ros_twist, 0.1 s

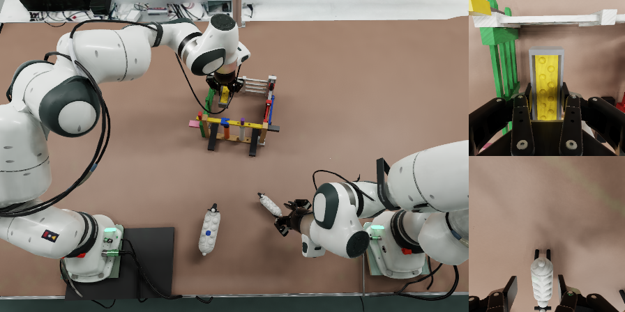R 64 -135 74, 35 35 -87, -71 70 -1, 52. L 519 60 116, 0 1 -100, -17 -99 -1, 39. Camera -85 30 1055, 34 0 -94, -1 -100 0

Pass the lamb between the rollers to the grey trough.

right_twist: {linear: {x: 0.000, y: 0.000, z: 0.000}, angular: {x: 0.00, y: 0.00, z: 0.00}}
right_gripper: {position: 0.052}
left_twist: {linear: {x: -0.001, y: -0.002, z: -0.093}, angular: {x: 0.00, y: 0.00, z: 0.00}}
left_gripper: {position: 0.000}
